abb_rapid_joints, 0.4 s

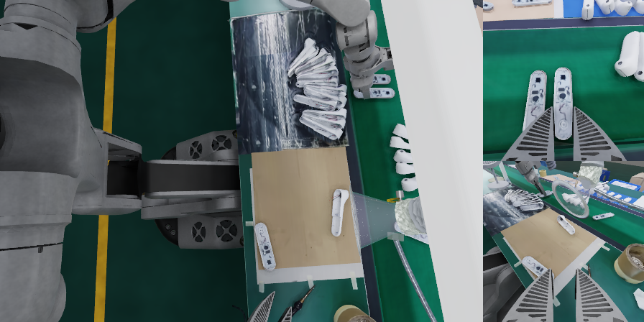R joints -133 -49 62 -130 36 -36 57, 204 -354 149, 50 50 -71, 71 -71 0, 42. L joints 2 37 77 -58 -98 49 24, 584 249 8, 47 -4 -88, -8 -100 1, 33. Base. Camera 130 -138 845, 1 20 -98, 100 -7 0
T_ROB_R: MoveAbsJ [-133.2,-49.1,62.1,-129.8,36.0,-36.0,56.6], vmax, fine, tool0;
T_ROB_R: g_MoveTo 42.0;
T_ROB_L: MoveAbsJ [1.8,36.6,76.9,-57.7,-97.6,49.5,24.5], vmax, fine, tool0;
T_ROB_L: g_MoveTo 33.2;
Set_base [0.0,0.0,0.0];

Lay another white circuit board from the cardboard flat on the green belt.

T_ROB_R: g_MoveTo 42.4;
T_ROB_L: MoveAbsJ [1.9,36.1,77.0,-57.0,-97.4,49.3,24.5], vmax, fine, tool0;
T_ROB_L: g_MoveTo 48.4;
Set_base [-0.1,0.1,0.0];
